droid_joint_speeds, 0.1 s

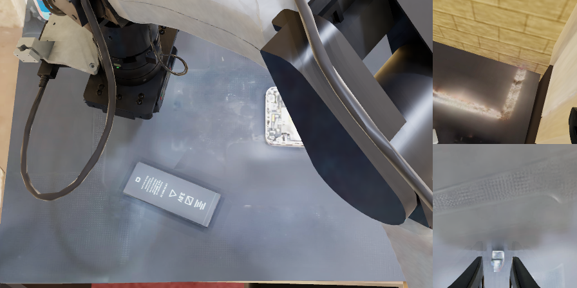R joints 30 121 91 -61 0 -27, 341 -31 28, -2 0 -100, 84 -54 -1, 21. L joints 18 52 64 -49 14 9, 273 279 292, 81 1 -59, 3 -100 2, 98. Camera 32 -5 700, 33 -12 -94, -32 -95 1

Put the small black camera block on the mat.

[0.01, 0.03, -0.05, 0.09, 0.00, 0.01, 0.79, 0.00, 0.00, 0.00, 0.00, 0.00, 0.00, 0.00]
